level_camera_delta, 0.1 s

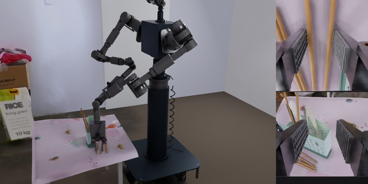R -256 696 1798, -68 55 -49, -53 10 84, 36. L -252 951 1536, 0 100 8, -100 0 -3, 33. Base. Head 0 60. Camera 967, 0 34 94, 100 0 0

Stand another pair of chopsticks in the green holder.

R500500500500500500502 L501499500500500500488 B500500500 E500500
